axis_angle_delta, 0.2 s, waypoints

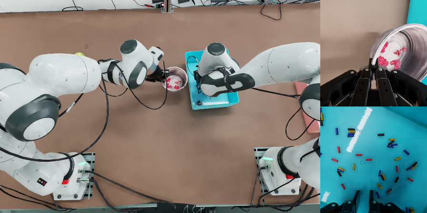R 415 -161 26, -2 1 -100, -89 -45 2, 21. L 418 47 113, 2 -35 -94, 6 -93 35, 6. Camera -20 55 1069, 30 1 -96, -3 -100 -2

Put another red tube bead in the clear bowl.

right position: 0.9 0.7 -1.0; rotation: -0.56 -0.83 0.04 1.4; gripper: 2.1
left position: 0.0 0.0 0.0; gripper: 0.0
